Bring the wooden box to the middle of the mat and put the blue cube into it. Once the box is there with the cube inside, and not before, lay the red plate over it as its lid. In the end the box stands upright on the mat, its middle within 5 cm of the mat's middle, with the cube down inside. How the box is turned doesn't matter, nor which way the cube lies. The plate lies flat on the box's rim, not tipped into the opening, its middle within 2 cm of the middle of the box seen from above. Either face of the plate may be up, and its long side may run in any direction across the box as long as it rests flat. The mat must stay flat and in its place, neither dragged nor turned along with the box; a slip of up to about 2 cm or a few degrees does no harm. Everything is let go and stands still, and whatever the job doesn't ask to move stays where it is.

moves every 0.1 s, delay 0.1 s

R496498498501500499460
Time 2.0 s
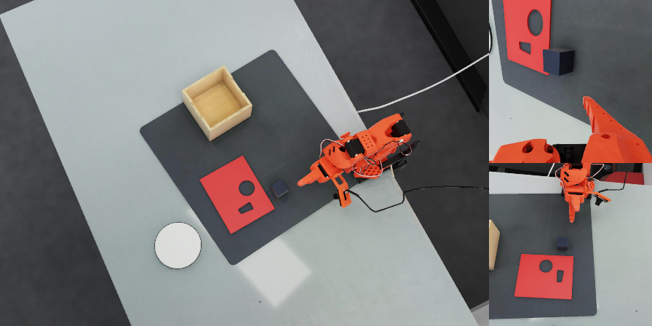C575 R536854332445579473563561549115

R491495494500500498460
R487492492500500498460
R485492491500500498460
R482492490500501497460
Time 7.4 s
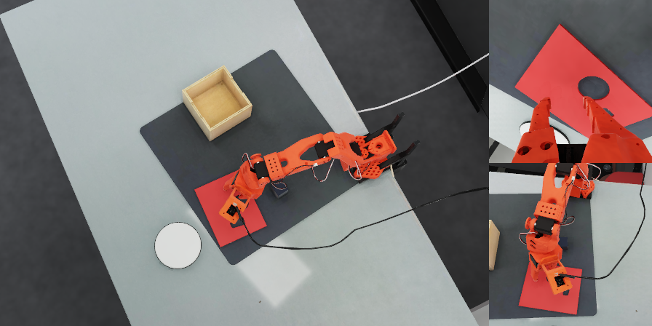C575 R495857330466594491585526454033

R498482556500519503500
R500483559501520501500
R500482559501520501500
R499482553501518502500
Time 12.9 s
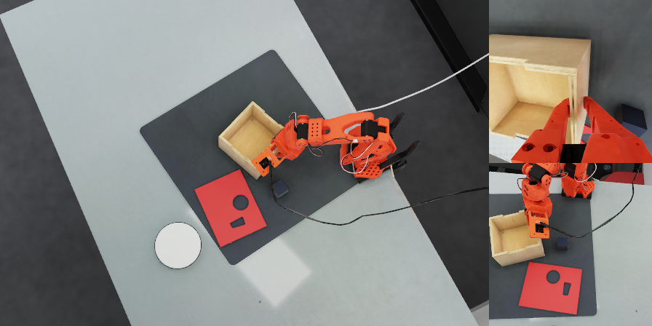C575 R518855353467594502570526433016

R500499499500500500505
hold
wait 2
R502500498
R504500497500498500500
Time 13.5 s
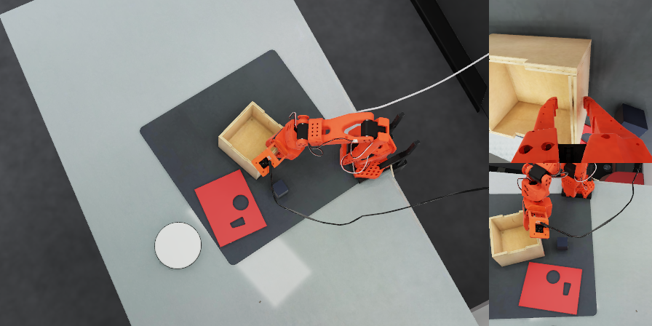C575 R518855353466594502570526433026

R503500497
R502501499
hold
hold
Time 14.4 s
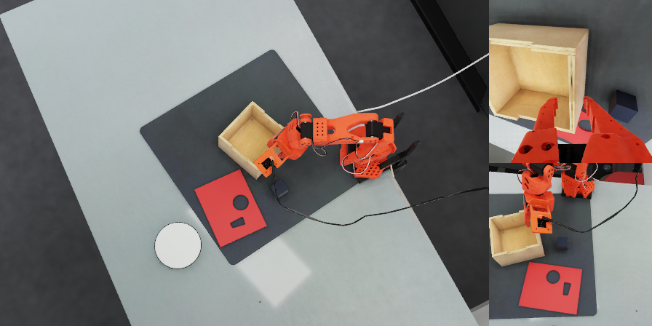C575 R519848350467594500571525434026

R508486473493506493527
R511496468493506491518
R512504465494507490500
R512515471496505490500
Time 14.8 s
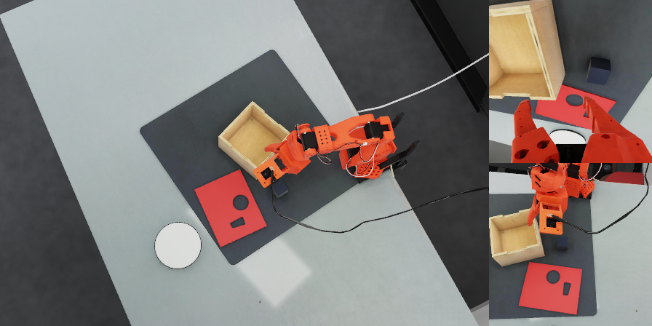C575 R521842338472596493564513424051

R510522478498504491500
R506524488500502494500
R502522495501500497500
R501513499
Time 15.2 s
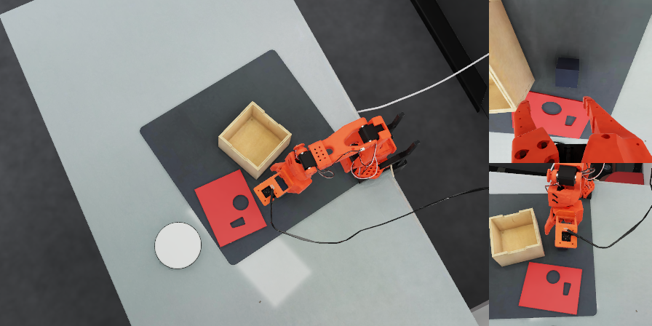C575 R524849330480598491561505421051

R502506500
R501503500
R501502500
hold
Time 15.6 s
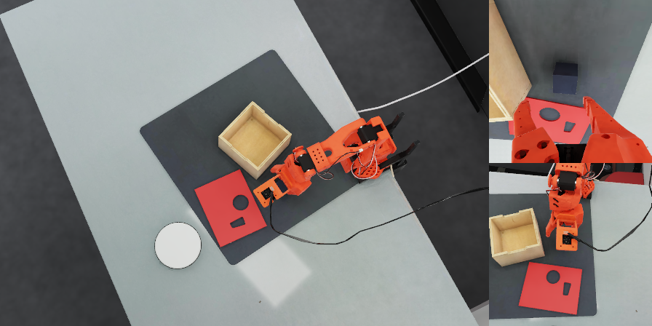C575 R524851330481598491561505421051

hold
hold
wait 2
R499510500
R498519499
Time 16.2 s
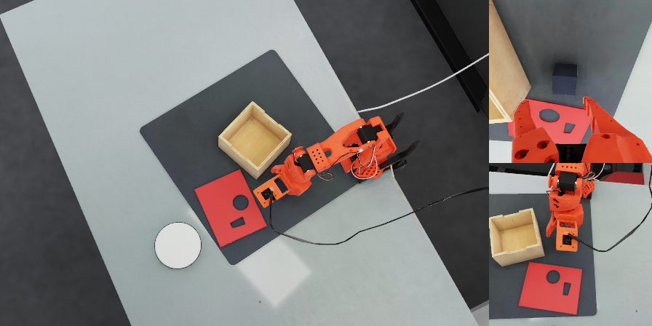C575 R524852330481598491561505421051

R499523500
R499523500
R498518503500502500500
R497513506500503499500
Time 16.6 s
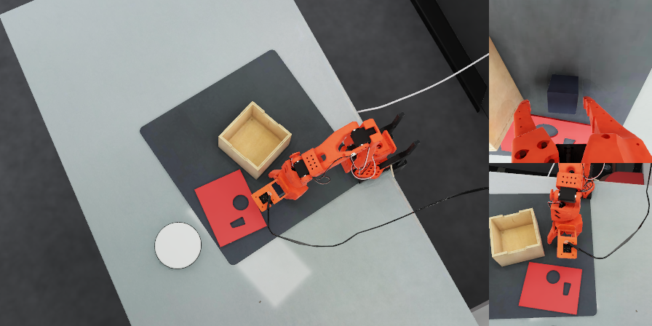C575 R523861330481598491561505421051

R497506505500503499460
R499501502500501500460
R499499501500500501460
R498499501500501501472
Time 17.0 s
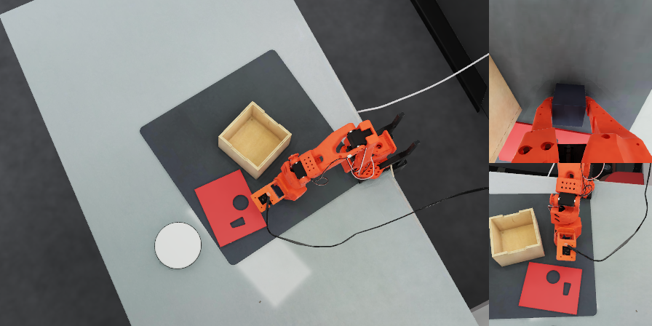C575 R523864330482598492560505420029

R499499501500501501472
R499499501500500501472
hold
hold
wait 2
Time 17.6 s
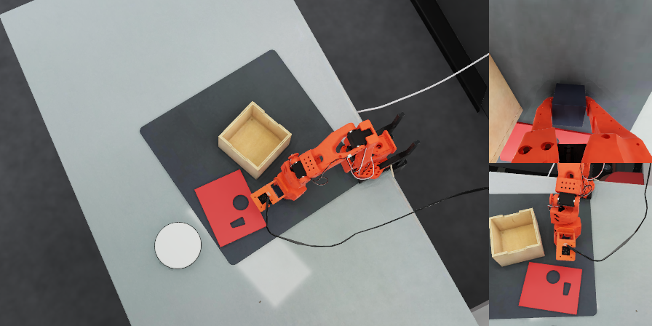C575 R523864330482598492560505420029

hold
R500490500
R500479500
R499463504500503499490
R496451507500506500490
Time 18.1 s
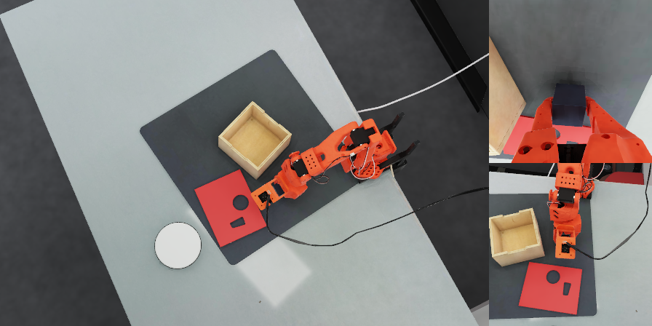C575 R523859331482598492559505420029

R492455515499512501490
R490463521499517501490
R487475532499524500490
R484485539499529499490
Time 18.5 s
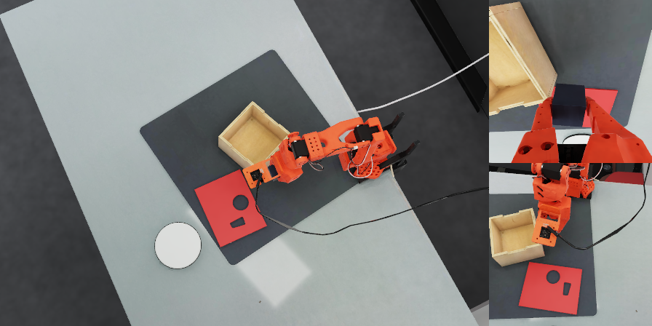C575 R519842338478597494542505409029

R482497546499532497490
R480503549498532498490
R488511535499522497490
R495514520499512498490
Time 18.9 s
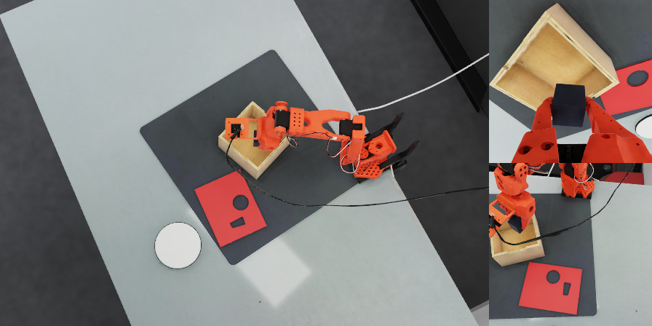C575 R510840356478597502500502400029

R498509507499505498490
R500503502
hold
hold
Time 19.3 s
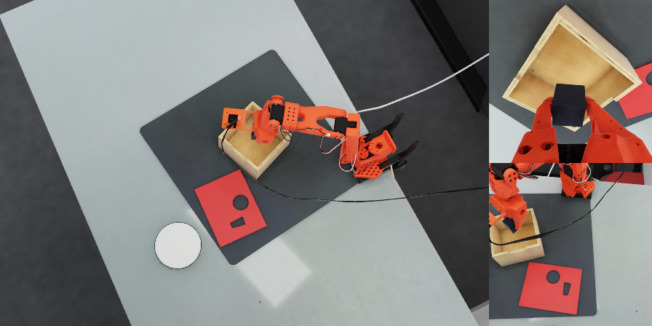C575 R510843359480598503493502400029

hold
R499511500
R498523501500501500490
R497534501
R496539501
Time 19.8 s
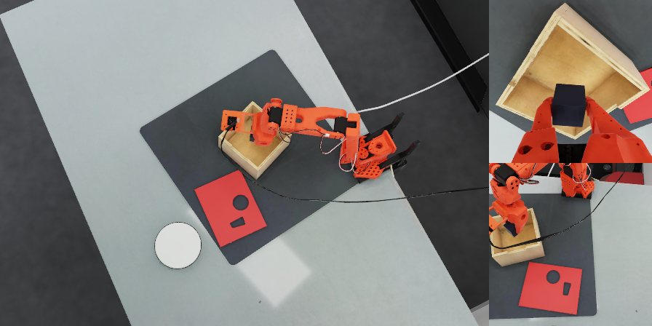C575 R508849360479598503493502400029

R498531501500501500490
R499521501
R499510501500500500514
R500504500500500499513
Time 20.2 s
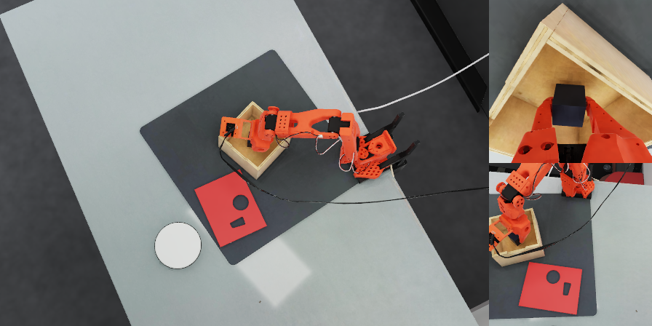C575 R507860360478598503492502400029

R499501500500500500511
hold
hold
hold
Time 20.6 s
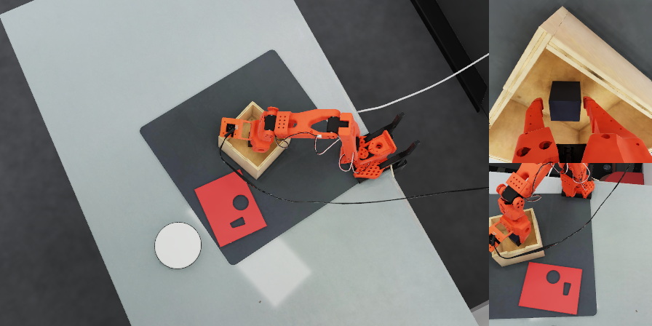C575 R508861360479598503492501400040

hold
R500500499
R499499498500499501500
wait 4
R500489499
R500479499
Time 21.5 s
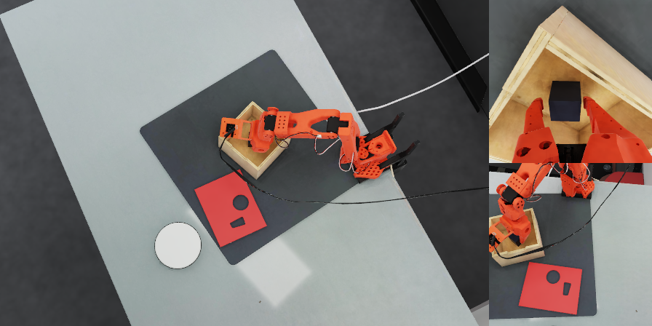C575 R507861360479598503492502400040

R501467493500497500500
R500460487500494501500
R498463477500490503500
R498470469500487504500
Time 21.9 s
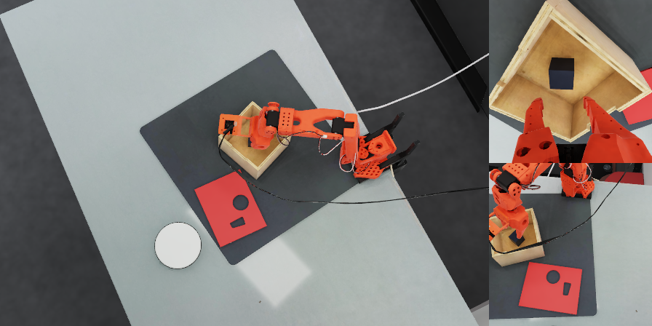C575 R506848357476597503496502400040

R498478459500483505500
R497484453499481505500
R498491445498479505500
R497497440498478506500
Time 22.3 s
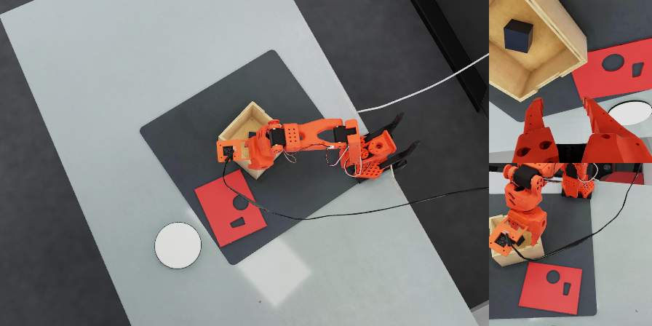C575 R504839340466594494520502402040

R497506442498479505500
R495510445497482506500
R496517454497486505500
R497523462497489504500
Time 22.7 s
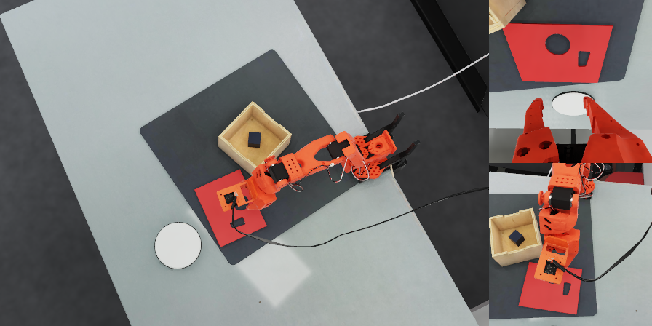C575 R502841317462590481546501411040

R499531473499493502500
R501538481500495500500
R503535491501497499500
R503530497
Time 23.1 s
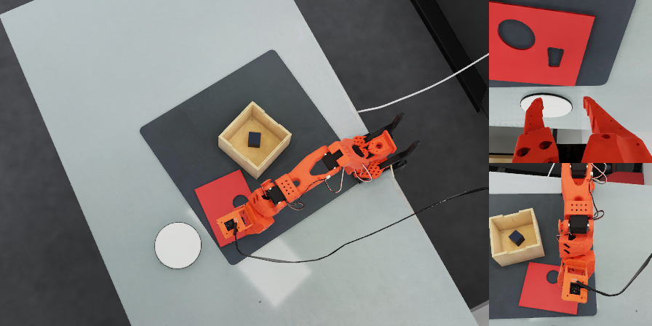C575 R500853307459587474555501416040

R502516499
R503506500
R502501499
R502501499
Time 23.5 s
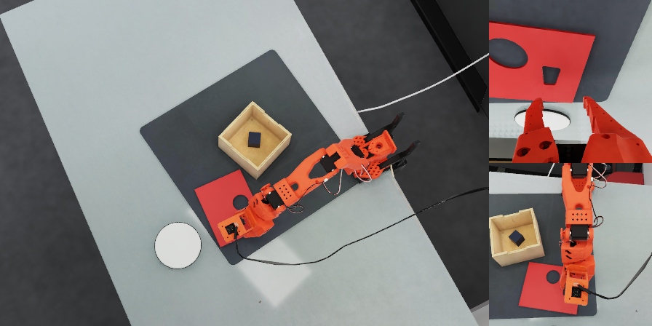C575 R500858306460588474555501417040

R502501499
R502501499
hold
hold
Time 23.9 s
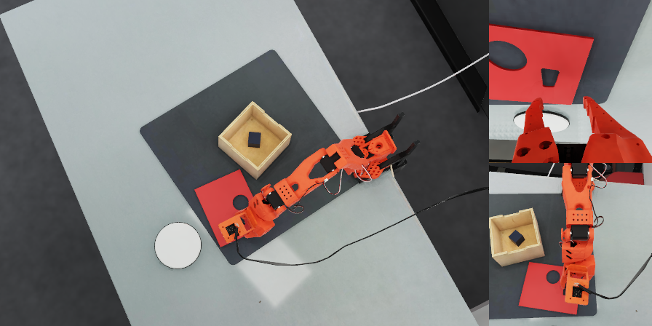C575 R501859306460588474555501417040

hold
R500509498
R500516496499500499500
R503520499501501497500
R505520502502500496500
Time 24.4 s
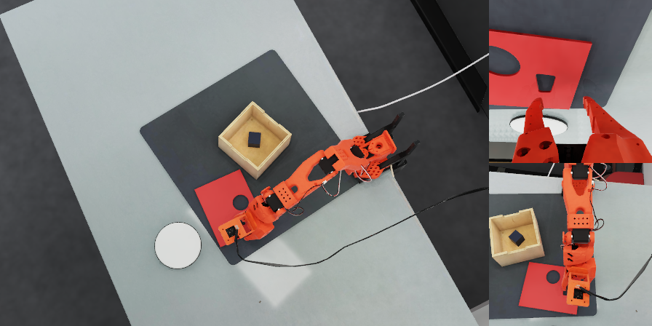C575 R500862305460588474555500417040

R505516503502500496500
R506512504503500496500
R505509503502500496461
R504509503502500497461
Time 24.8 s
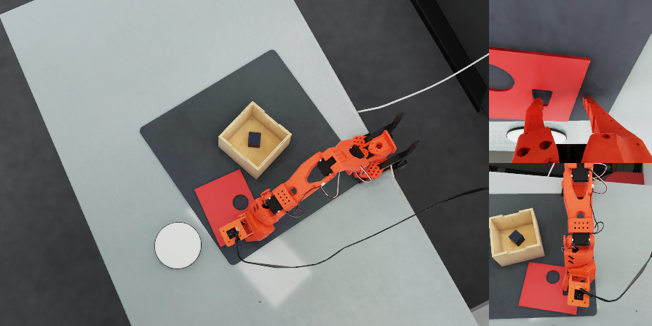C575 R501865305461588474555500417034

R505509503502500496472
R506510503503500496473
R505509503502500496473
R505509503502500496473
R502499500500500499490
R497489497498500502490
R498486498
R498482498
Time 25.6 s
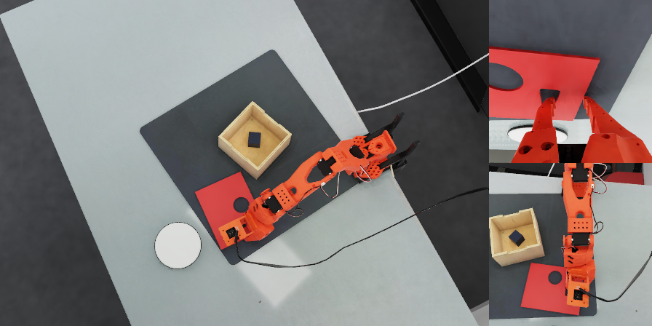C575 R501865305461588474555500417028

R498483498
R497488498
R497489498498500503490
R497489498498500503490
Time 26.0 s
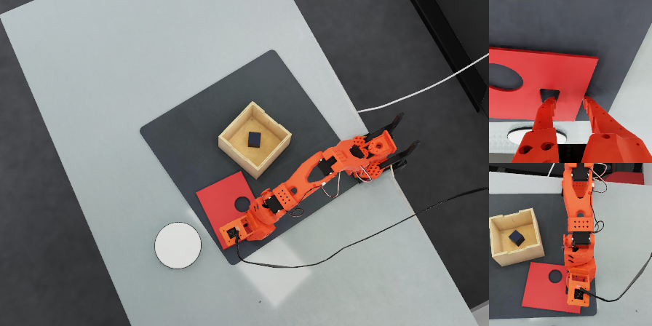C575 R502865306463590475555500417027

R496489498498500503490
R496488497498500503490
R497491499
R497494499
R498496499
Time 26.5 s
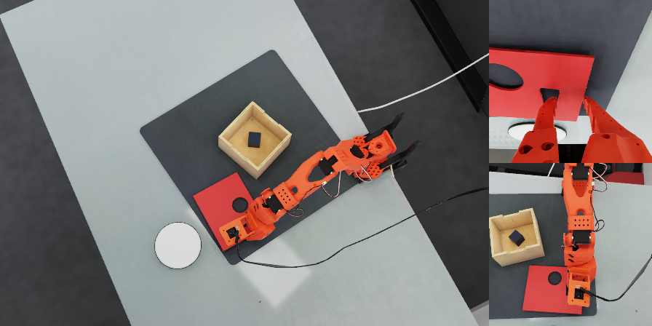C575 R501863305462589475555500417026

R499497500
hold
hold
hold
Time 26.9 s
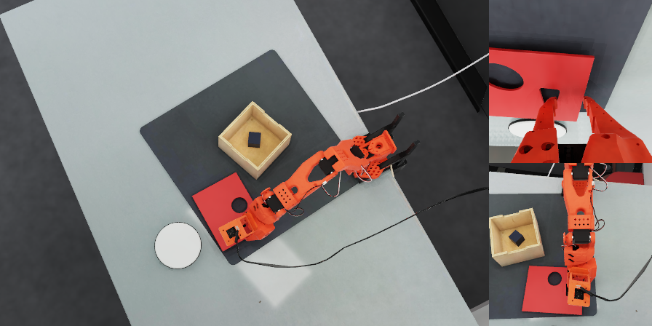C575 R501862305461589474555500417026

hold
R500493500
R500486500
R499473500
R499464500499500502490
R499462500498500503490
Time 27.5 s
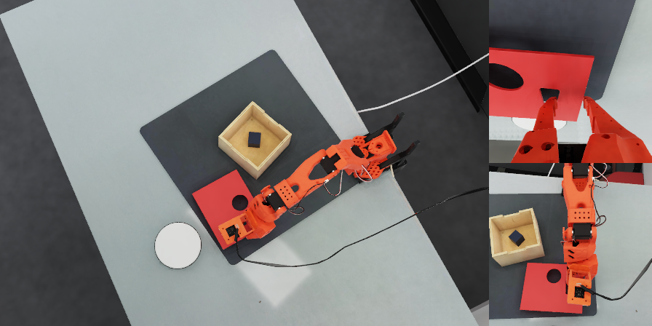C575 R501855305462589475555500417026

R500464501
R500474506499502501490
R500483509499503501490
R503494517501505498490
